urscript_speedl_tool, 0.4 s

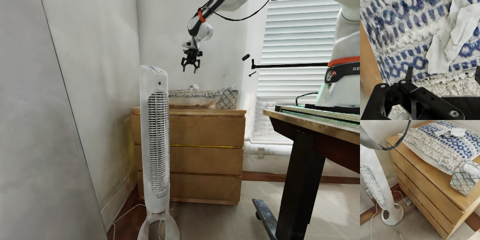R 72 -178 1036, -17 98 15, 92 21 -34, 88. Camera 93, 0 20 98, 100 0 0

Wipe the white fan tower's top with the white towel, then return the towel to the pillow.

speedl(in_tool([0.000, 0.000, 0.005, -0.01, 0.00, 0.00]), a=5)
rq_move(0)
